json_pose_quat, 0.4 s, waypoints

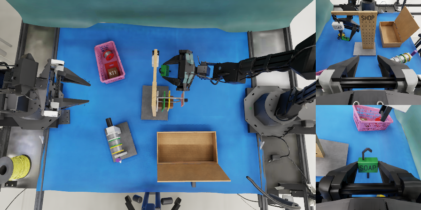R 141 -45 71, 19 86 -47, 94 -3 33, 43. L 0 196 250, -1 -90 -44, -100 0 0, 42. Camera -132 -15 771, 19 0 -98, 2 -100 1
{"right": {"position": [0.141, -0.045, 0.071], "rotation": [0.240, -0.555, -0.654, -0.455], "gripper": 0.043}, "left": {"position": [0.000, 0.196, 0.250], "rotation": [0.378, 0.599, -0.599, 0.374], "gripper": 0.042}}

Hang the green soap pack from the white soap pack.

{"right": {"position": [0.125, -0.042, 0.097], "rotation": [0.352, -0.465, -0.611, -0.535], "gripper": 0.032}, "left": {"position": [0.000, 0.196, 0.249], "rotation": [0.378, 0.599, -0.600, 0.373]}}
